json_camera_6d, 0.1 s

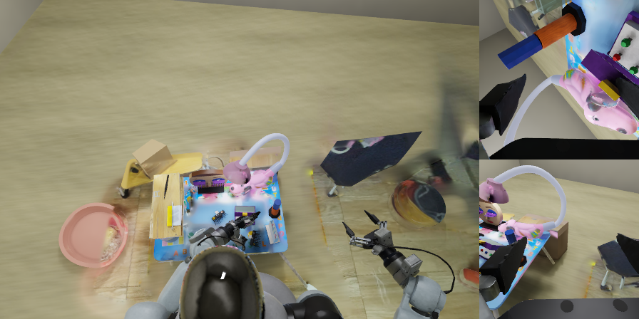R 413 206 990, -42 -63 66, 90 -41 18, 92. L 56 240 1207, 65 -32 69, -62 29 73, 92. Camera 1288, -1 -47 -88
{"right": {"position": [0.413, 0.206, 0.990], "rotation": [-0.157, -0.663, -0.732, 0.895, -0.408, 0.178], "gripper": 0.092}, "left": {"position": [0.056, 0.240, 1.207], "rotation": [0.435, 0.900, 0.006, -0.620, 0.295, 0.727], "gripper": 0.092}}

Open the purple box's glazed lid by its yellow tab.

{"right": {"position": [0.413, 0.206, 0.990], "rotation": [-0.157, -0.663, -0.732, 0.895, -0.408, 0.178], "gripper": 0.092}, "left": {"position": [0.057, 0.217, 1.204], "rotation": [0.418, 0.908, 0.004, -0.647, 0.294, 0.704], "gripper": 0.092}}
